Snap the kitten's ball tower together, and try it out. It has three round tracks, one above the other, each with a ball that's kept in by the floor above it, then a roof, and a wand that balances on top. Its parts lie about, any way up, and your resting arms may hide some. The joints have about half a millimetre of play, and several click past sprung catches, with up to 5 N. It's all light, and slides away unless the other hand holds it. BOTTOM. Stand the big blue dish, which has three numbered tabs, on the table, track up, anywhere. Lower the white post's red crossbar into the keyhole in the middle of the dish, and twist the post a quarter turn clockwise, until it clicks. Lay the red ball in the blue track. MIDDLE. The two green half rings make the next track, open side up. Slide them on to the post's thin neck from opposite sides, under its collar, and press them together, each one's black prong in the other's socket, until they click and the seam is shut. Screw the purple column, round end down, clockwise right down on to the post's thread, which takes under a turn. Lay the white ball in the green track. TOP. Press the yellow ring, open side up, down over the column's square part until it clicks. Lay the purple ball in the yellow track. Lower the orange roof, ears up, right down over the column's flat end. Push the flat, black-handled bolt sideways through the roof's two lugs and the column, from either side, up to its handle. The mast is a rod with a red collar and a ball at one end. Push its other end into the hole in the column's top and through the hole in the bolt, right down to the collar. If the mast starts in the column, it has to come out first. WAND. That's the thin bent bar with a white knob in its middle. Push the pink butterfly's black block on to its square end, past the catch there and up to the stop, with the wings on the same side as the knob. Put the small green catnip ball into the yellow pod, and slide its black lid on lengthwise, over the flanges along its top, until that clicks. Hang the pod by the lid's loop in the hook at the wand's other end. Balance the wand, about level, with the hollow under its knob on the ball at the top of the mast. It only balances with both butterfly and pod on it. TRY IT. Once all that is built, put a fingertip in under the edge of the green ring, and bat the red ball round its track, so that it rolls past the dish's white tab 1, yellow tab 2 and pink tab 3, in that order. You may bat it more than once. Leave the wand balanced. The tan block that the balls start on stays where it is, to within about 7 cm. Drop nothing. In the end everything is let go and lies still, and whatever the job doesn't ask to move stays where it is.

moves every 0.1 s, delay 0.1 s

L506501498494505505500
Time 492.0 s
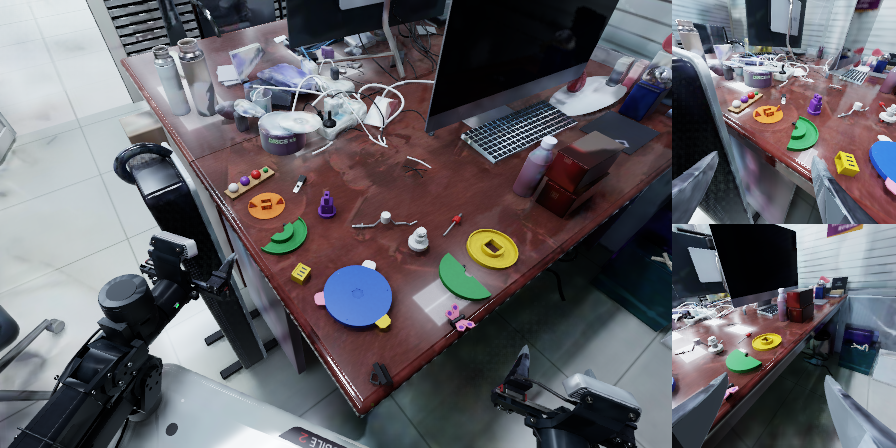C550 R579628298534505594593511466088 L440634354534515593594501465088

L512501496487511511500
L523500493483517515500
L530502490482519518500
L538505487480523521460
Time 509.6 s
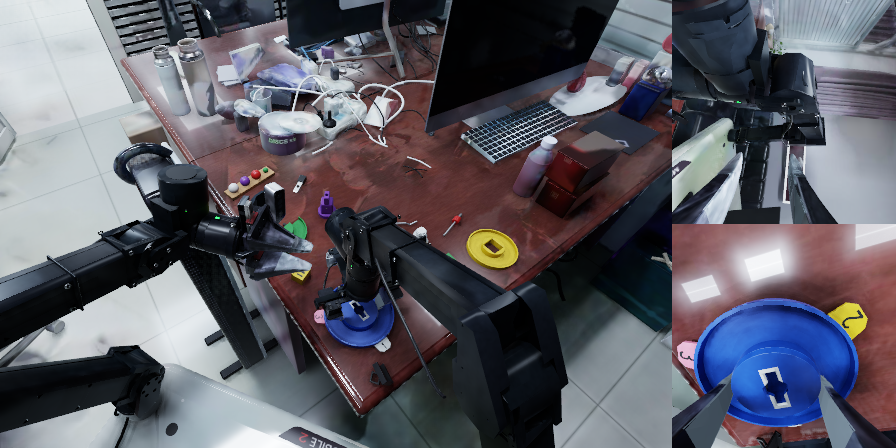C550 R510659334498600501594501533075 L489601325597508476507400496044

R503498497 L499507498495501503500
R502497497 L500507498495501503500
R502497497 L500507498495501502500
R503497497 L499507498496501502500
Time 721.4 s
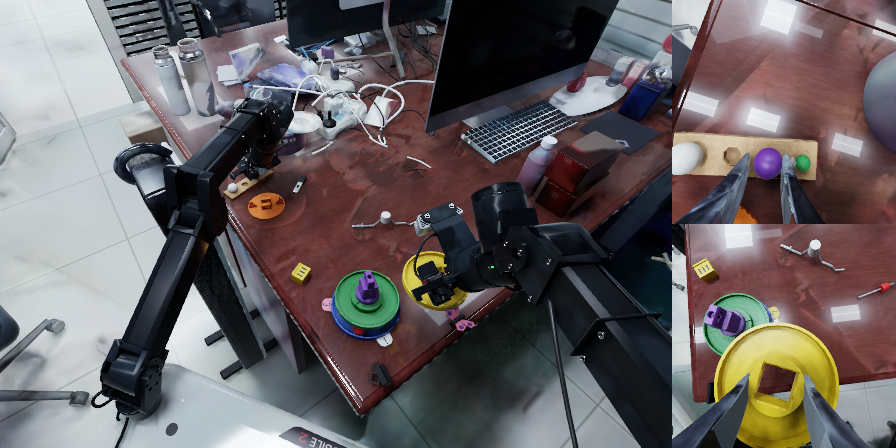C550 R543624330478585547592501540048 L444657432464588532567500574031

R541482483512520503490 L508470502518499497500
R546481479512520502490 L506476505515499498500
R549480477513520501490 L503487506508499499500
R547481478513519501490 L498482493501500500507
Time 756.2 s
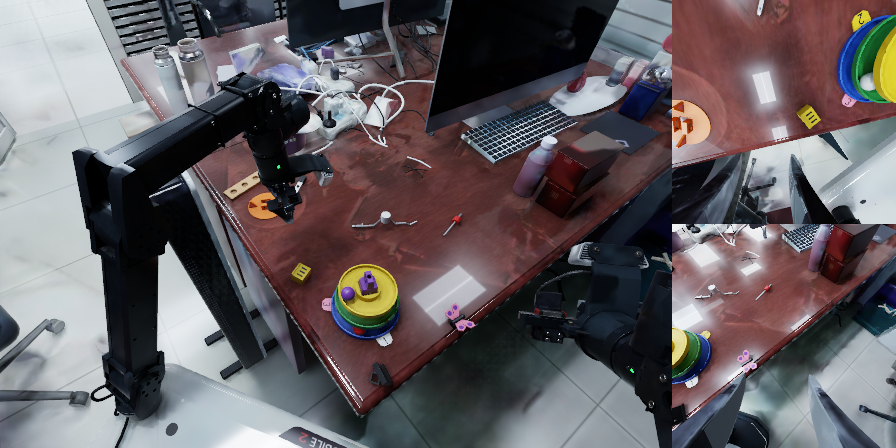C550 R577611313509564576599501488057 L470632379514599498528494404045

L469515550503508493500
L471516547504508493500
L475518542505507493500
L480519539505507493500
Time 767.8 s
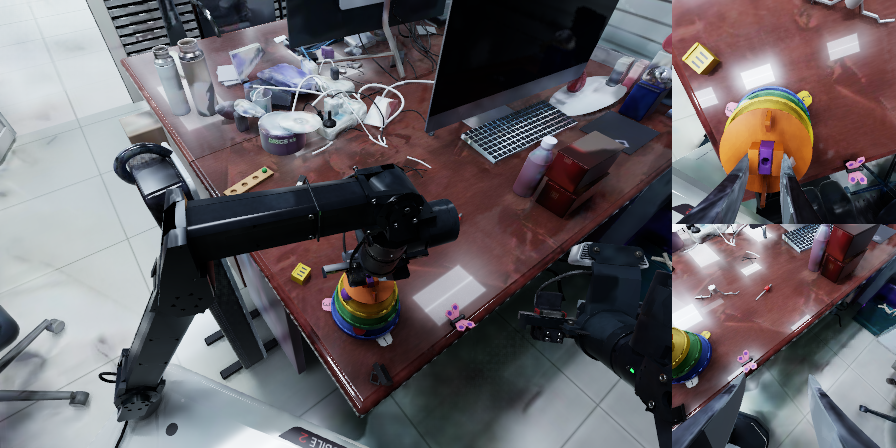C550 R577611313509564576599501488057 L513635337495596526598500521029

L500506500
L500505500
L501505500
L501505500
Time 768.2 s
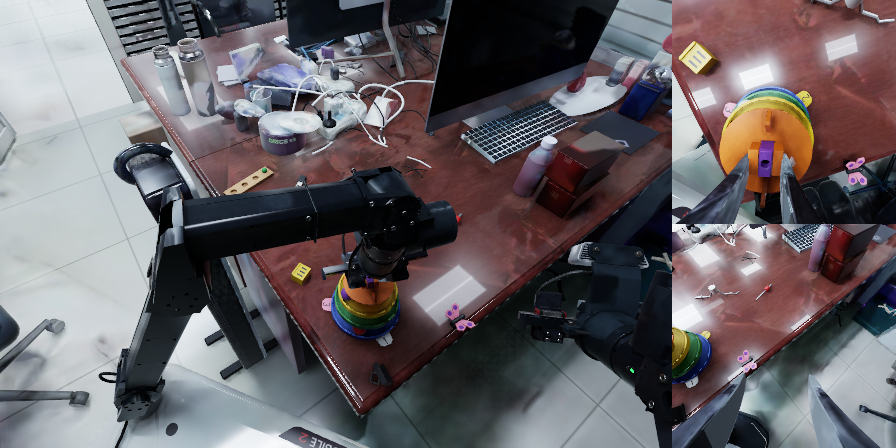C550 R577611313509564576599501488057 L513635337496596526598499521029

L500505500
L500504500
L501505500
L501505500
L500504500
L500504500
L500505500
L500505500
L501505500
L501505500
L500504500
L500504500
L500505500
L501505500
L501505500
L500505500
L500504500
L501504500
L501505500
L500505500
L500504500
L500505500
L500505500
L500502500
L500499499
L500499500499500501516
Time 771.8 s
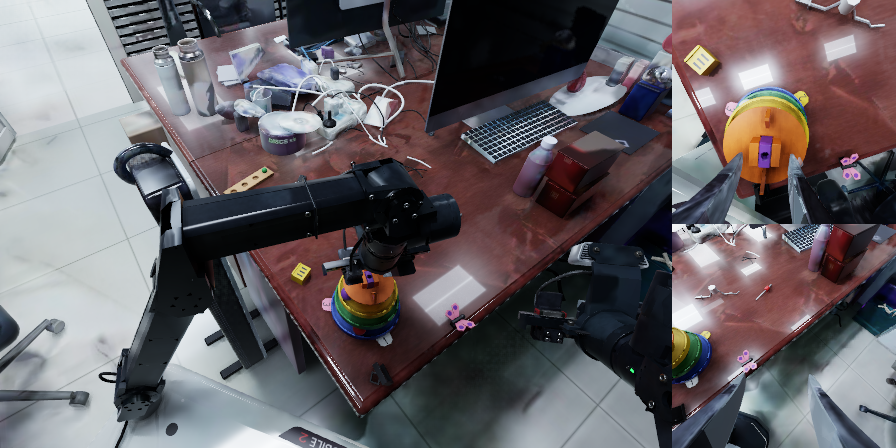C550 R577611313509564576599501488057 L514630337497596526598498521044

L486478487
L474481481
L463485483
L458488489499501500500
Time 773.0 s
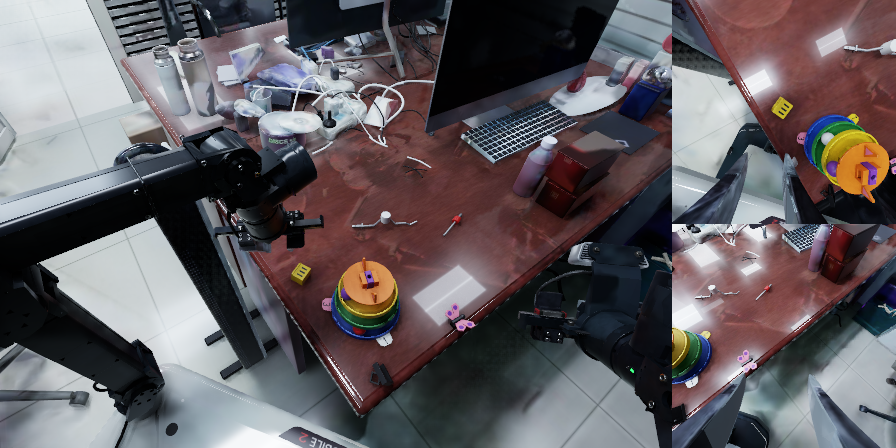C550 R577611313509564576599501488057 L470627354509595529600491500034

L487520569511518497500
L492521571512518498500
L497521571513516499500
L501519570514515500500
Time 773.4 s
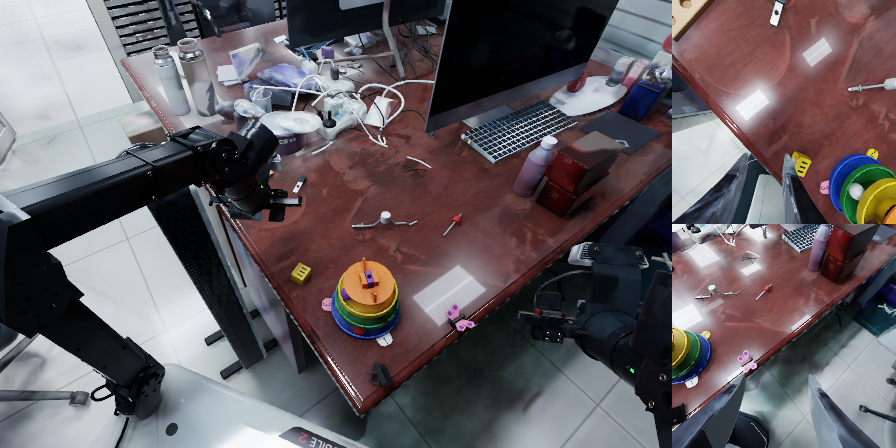C550 R577611313509564576599501488057 L464636379516591539598490481034

L506517568513513501500
L510513566513511501500
L512512561512510502500
L513512557511508502500
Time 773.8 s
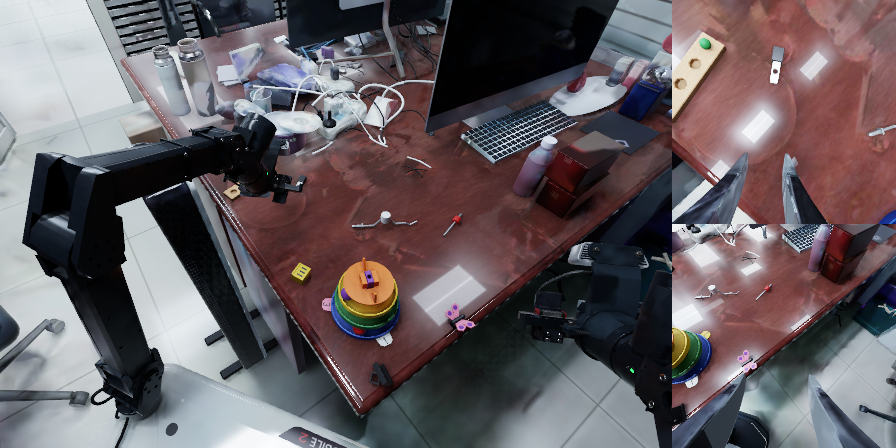C550 R577611313509564576599501488057 L466644403519585548595497468034

L516512552508507502500
L516511548507505501500
L518511543505503500500
L519511540503502500500
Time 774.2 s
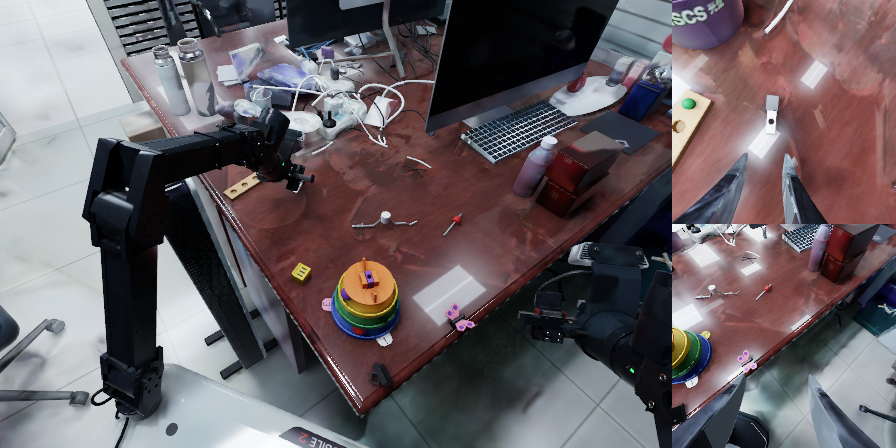C550 R577611313509564576599501488057 L472649420520582553593501463034

L512507524
L504503508
L501499502
L501498503
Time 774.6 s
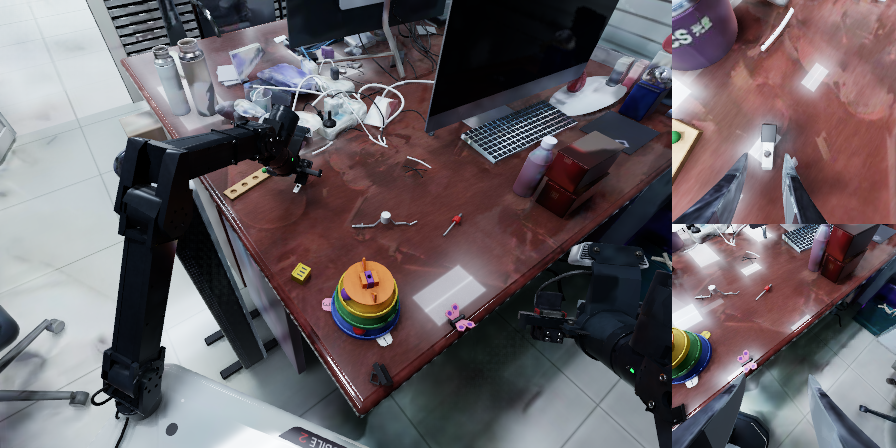C550 R577611313509564576599501488057 L474651426520582554593502463034

L501499503
L501499503
L501500502
hold
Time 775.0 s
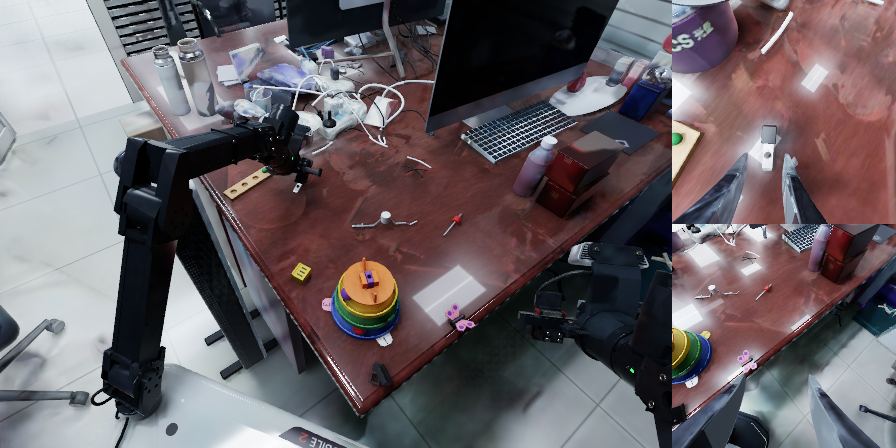C550 R577611313509564576599501488057 L474651426520582554593502462034

hold
hold
hold
hold
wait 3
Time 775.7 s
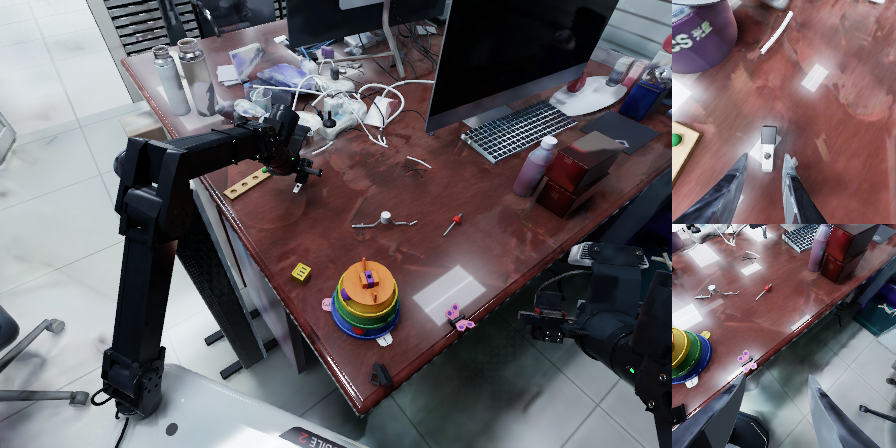C550 R577611313509564576599501488057 L475651426520582554593502462034

hold
hold
L502507506502500499500
L503512510503499499500
L504515511503499499500
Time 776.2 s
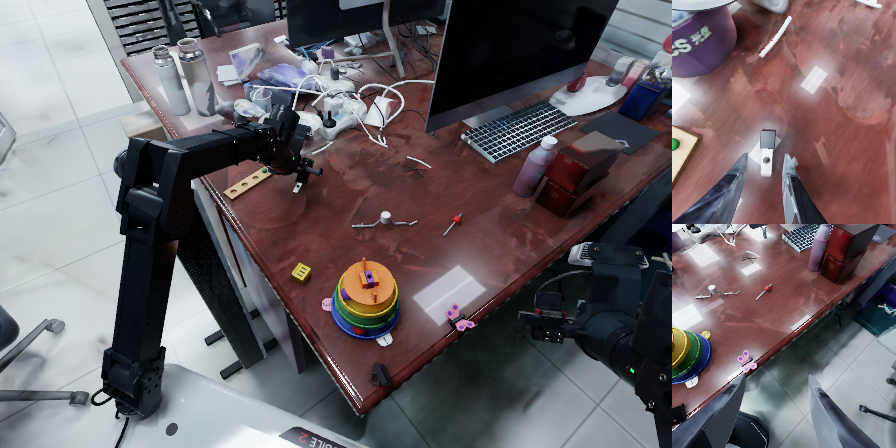C550 R577611313509564576599501488057 L476653428521580556593502462034

L502513508
L501510507502498500500
L501507506
L500505506503498500500
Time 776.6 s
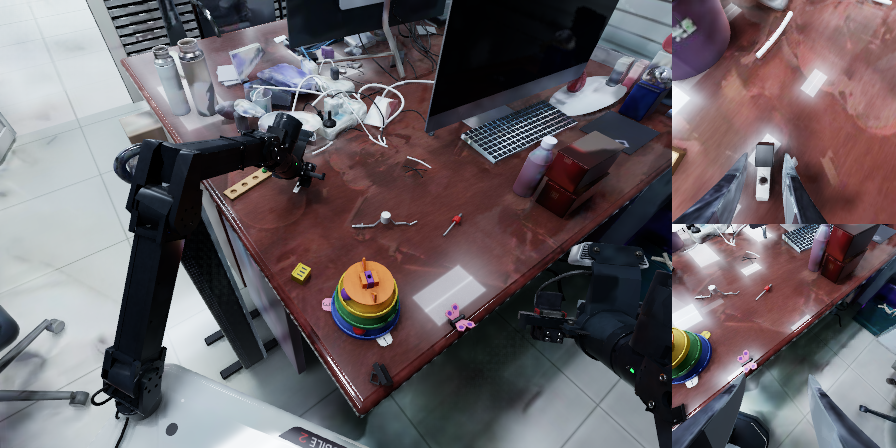C550 R577611313509564576599501488057 L476657431521579558593503462034

L499506505
L500506505
L500508505501499500500
L500504503
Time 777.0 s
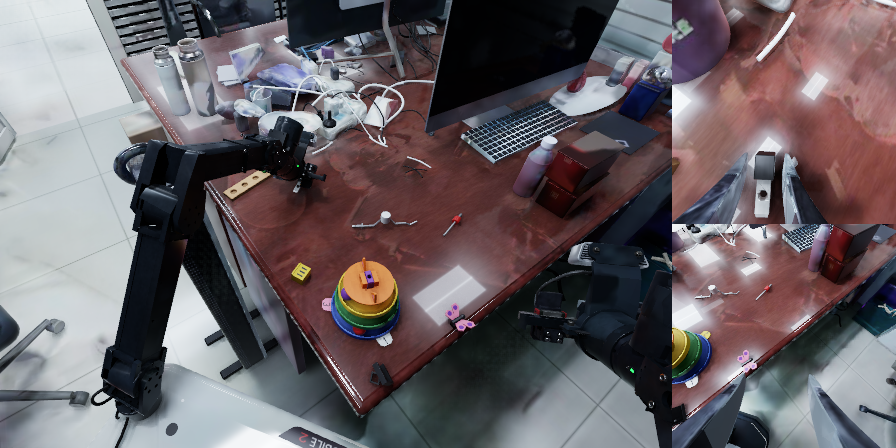C550 R577611313509564576599501488057 L477660433521578559593503463034

L499500502
hold
hold
L499500500500499500466
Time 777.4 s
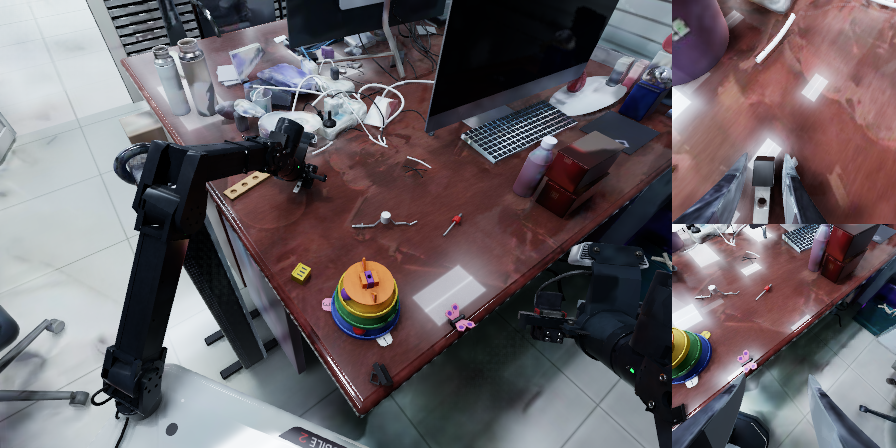C550 R577611313509564576599501488057 L477660433521577560593503463034

L499500500500499500466
L499500500500499500480
L499500500500499500483
L499500500500499500483
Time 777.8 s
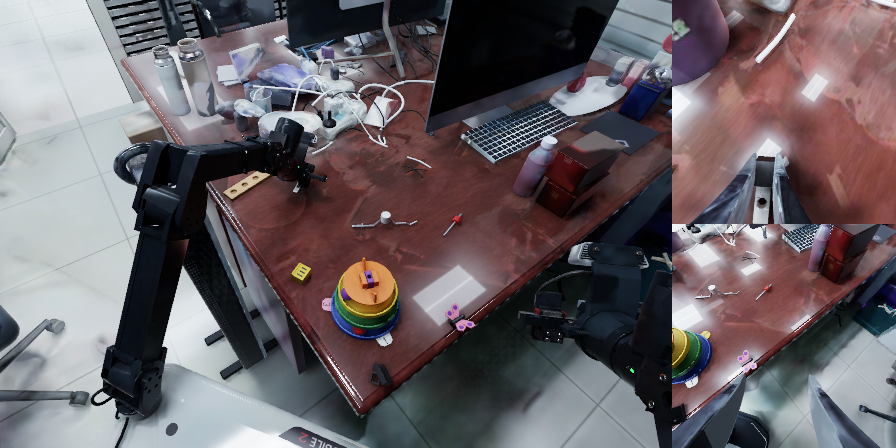C550 R577611313509564576599501488057 L477660433521577560593503463018

L498500500500499500483
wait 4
R491504499493507505500 L503486494
R483509499486513511500 L506473489
R473517497481518511500 L512464480
R467522494480521508500 L518461475501502500490
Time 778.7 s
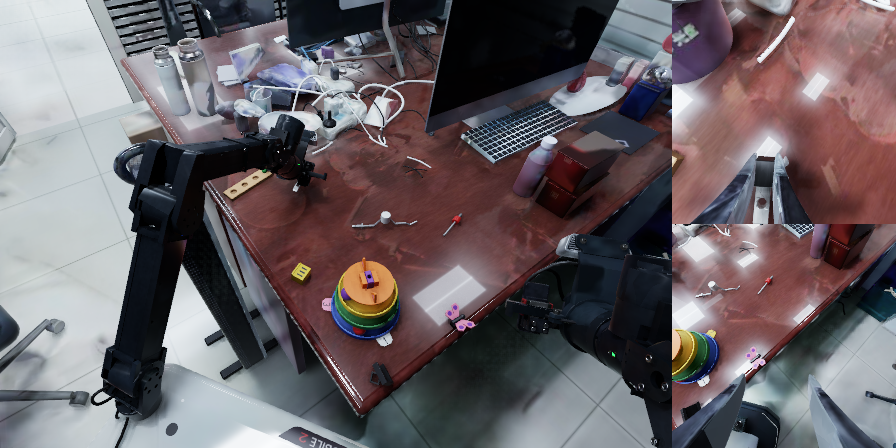C550 R570613314510575566597507477057 L479653430520577560593503464018

R460525493482523503467 L523466466499506501490
R457526493484525499467 L524472460498509501490
R452528494489525493480 L527475454497512502490
R450529495493524488500 L530476451497514502490
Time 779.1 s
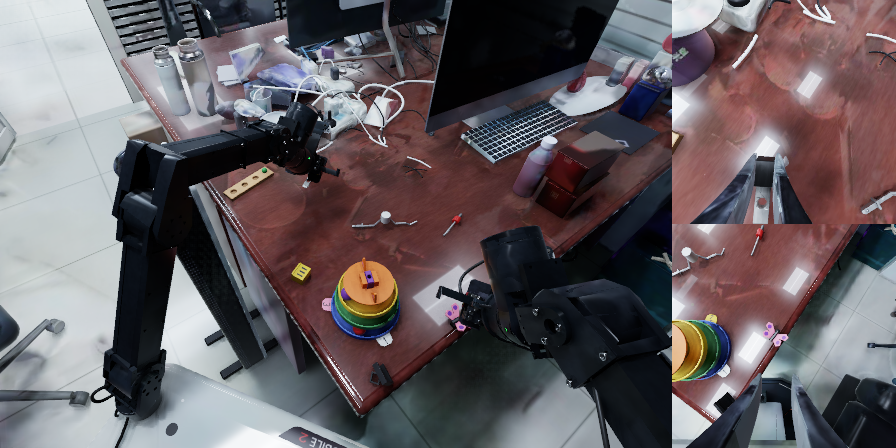C550 R551623313523586545589500455025 L488641417525578557589504456018

R449529497501522483500 L534478445497517502490
R449528498507520481500 L535481441496519502490
R450527500515514480500 L537483439496520502490
R451526502520510480500 L537484437497520502490
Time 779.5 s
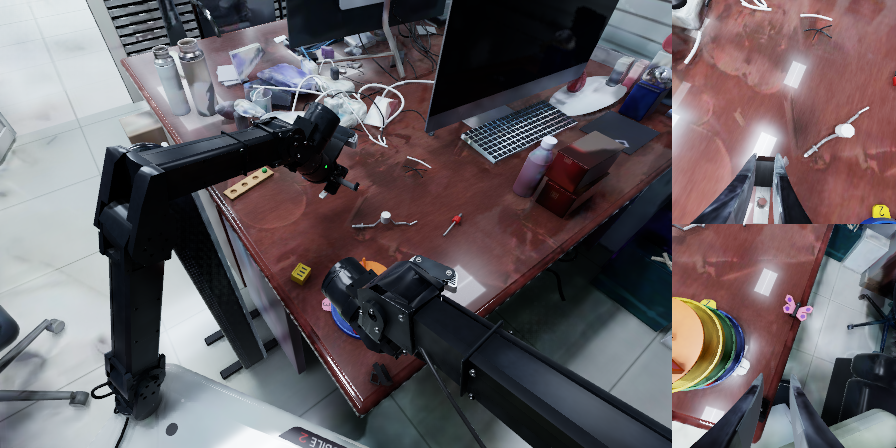C550 R527636313549577541577484438025 L502633396535580548577503437018

R455523506525504482500 L537488437497521502490
R458521508527499484500 L537490437497521502490
R464518512529494488500 L534493441497521503490
R467519514529491490500 L532495442497520503490
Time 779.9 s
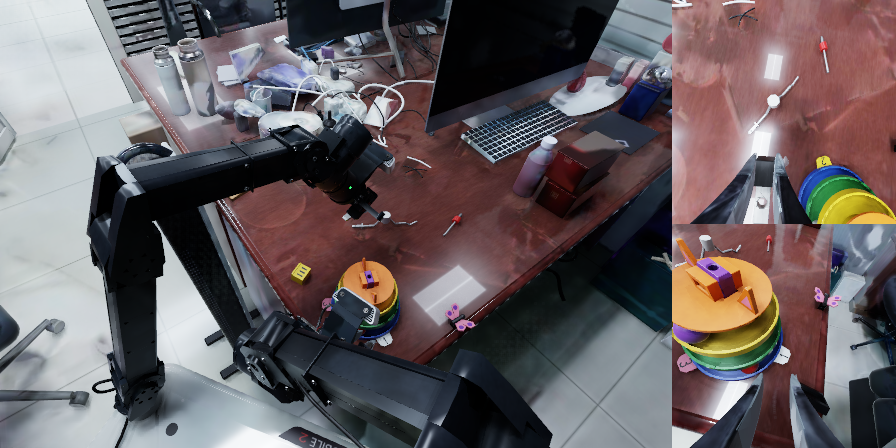C550 R508647315560552561575490434025 L516630373544583534558503419017

R479518520523491494500 L530496447498519502490
R488517524517492497500 L528499449498519502490
R496507518510495498500 L525502453498518502490
R500500508505498497500 L522507456498518502490
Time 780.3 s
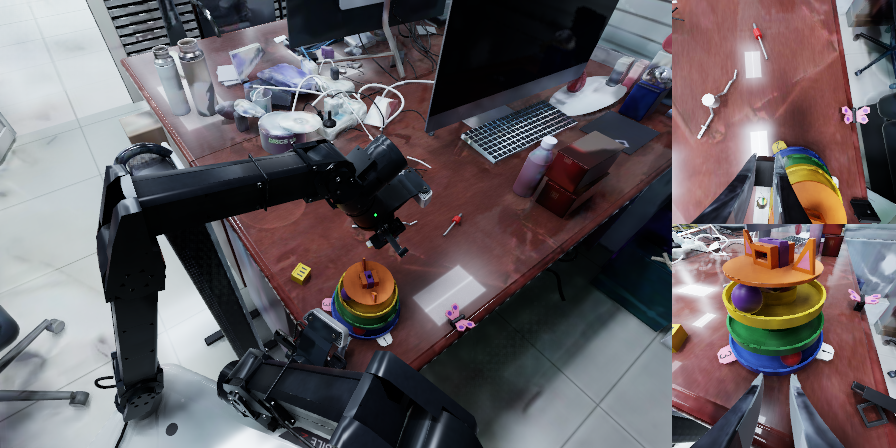C550 R502655321555536575580503440025 L527629354549584522538502408017

R505498506502499496500 L516517463498515502490
R509500509501499495500 L511523468498513502490
R510500510501499495500 L506517482499508501490
R509498509501499496500 L504506493500504500490
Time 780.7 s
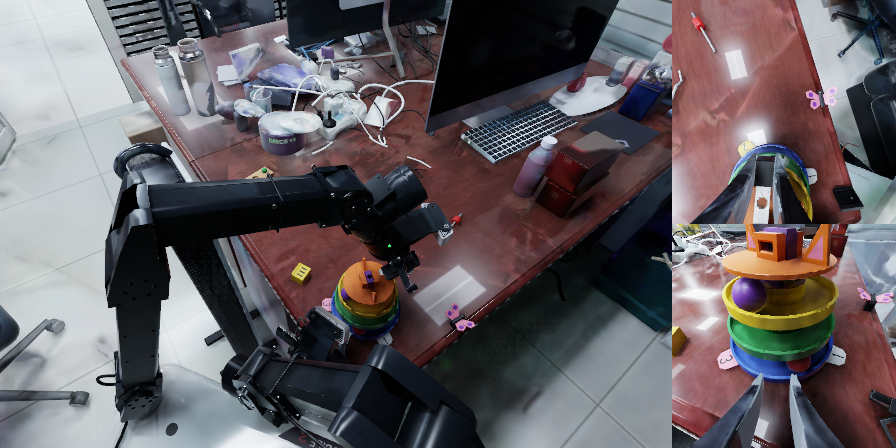C550 R503657324556535575580502440025 L531636342549586513524501403017

R506497505502499497500 L502499499
R504499502501499497500
R504501501501499497500
R505503501501500497500
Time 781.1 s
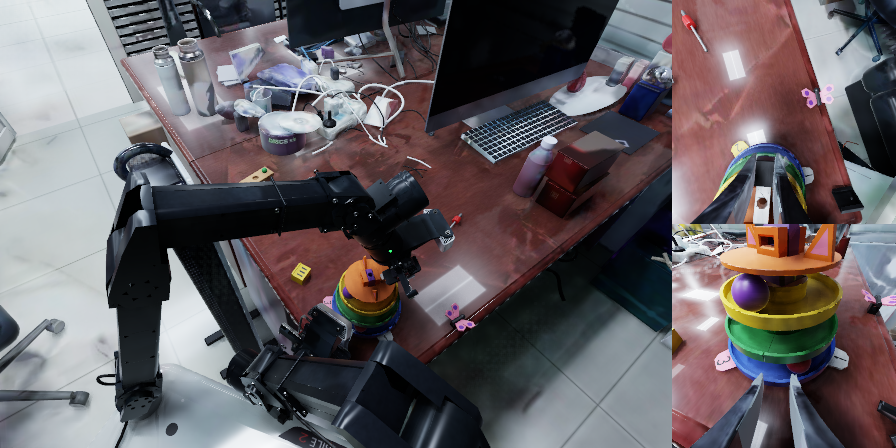C550 R503658324555534577581502441025 L532635342549586513523501403017

R505506501501500497500
R505508501500500497500
R505506500500500497500
R505502500500500497500
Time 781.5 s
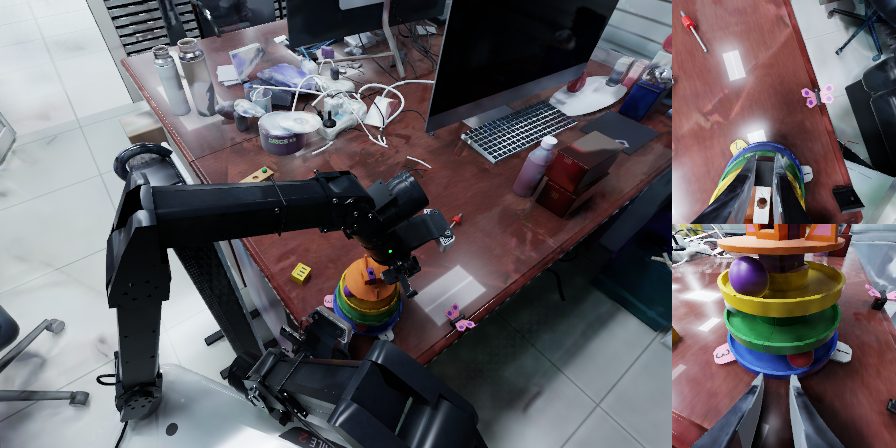C550 R503660325554533577581503442025 L532635342549586513523502403017

R505501499499500497500
R505501499499500497500
R505501499499501497500
R505501499
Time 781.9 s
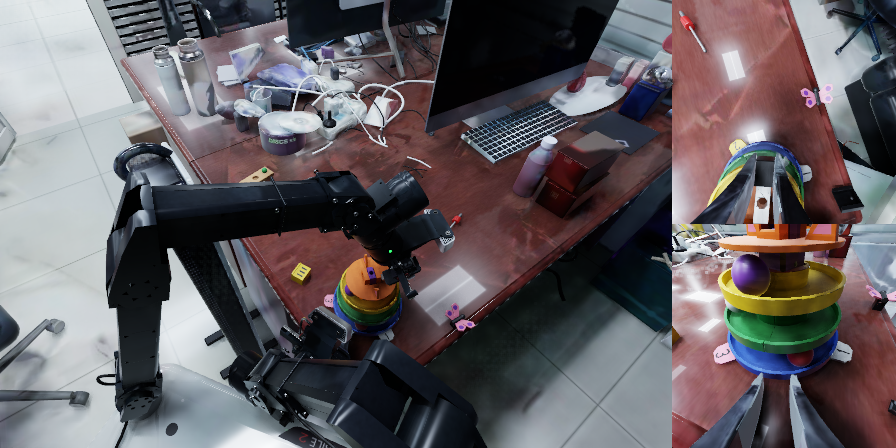C550 R503660325554533577581503442025 L532635342550586513523501403017

R504501499
R505501499
R504501499
R504501499
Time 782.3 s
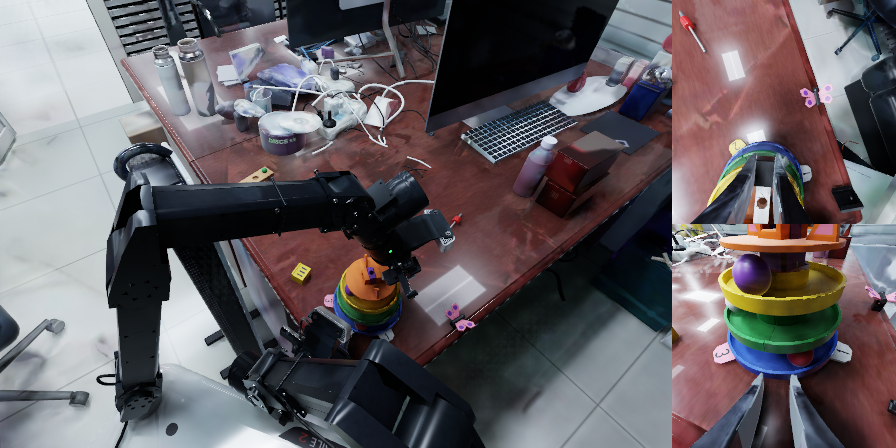C550 R504660325555532577581502441025 L532635342550586513522501403018

R505501499
R505501499
R505501499
R505501499
R505501499
R504501499
R504501499
R504501499
R504501499
R504501499
R504501500
R503501500
R503501499
R503501499
R503501499
R501499500500500499500
R500498500500500500500
R498497497
R496495494
R495495493
R495495492
R496496492
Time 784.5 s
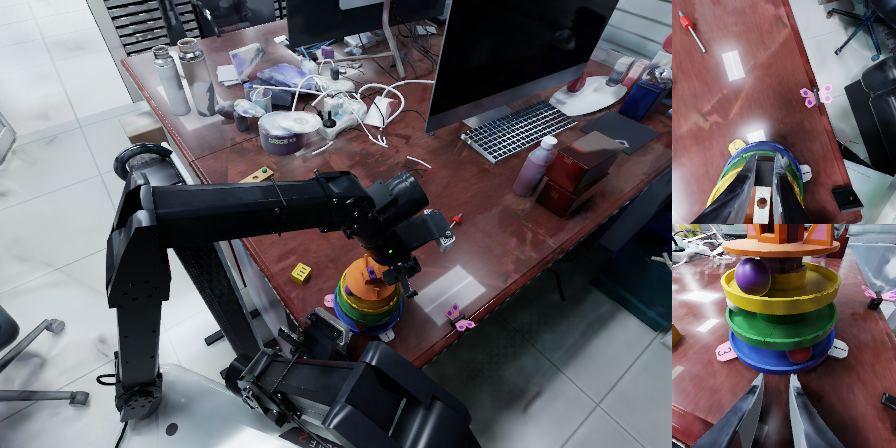C550 R502659323555533576580503441025 L532635342550586513522501403018

R496495493
R496495493
R496495494
R498497496
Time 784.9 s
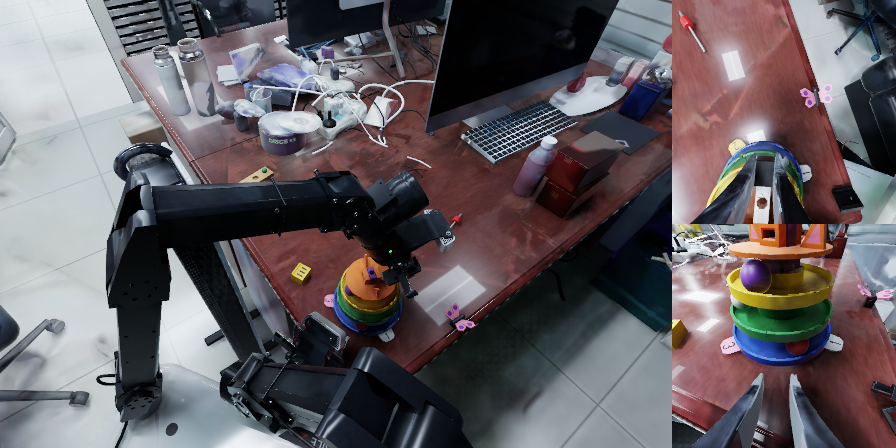C550 R501658321555533576580503441025 L532635342550586513522501403018

R500498498
R500498499
R500498499
R500497499
R500497499
R500498499
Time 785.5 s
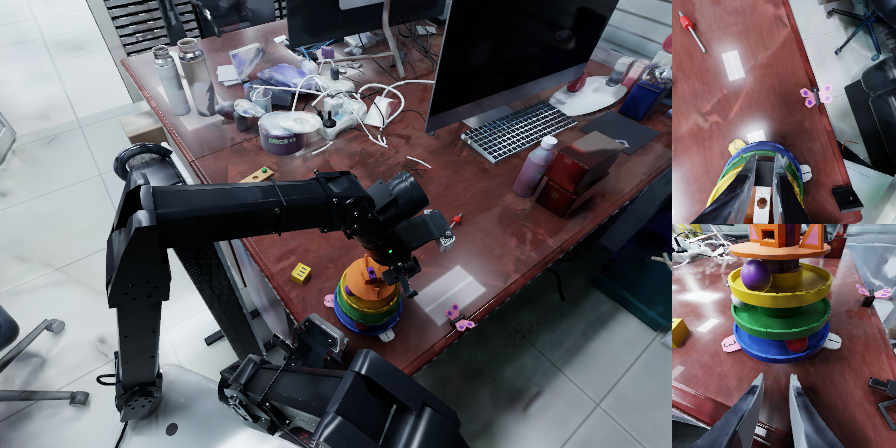C550 R501658321556533576580503440025 L532635342550586513522501403018

R500498499
R500497499
R500498499
R500498499
R500497499
R500497499
R500498499
R500498499
R500497499
R500497499
R500498499
R500498499
R500498499
R500497499
R500497499
R500498500
R500498500
R500498500
R503495503
R506492506
R507488509500499498500
R507485510
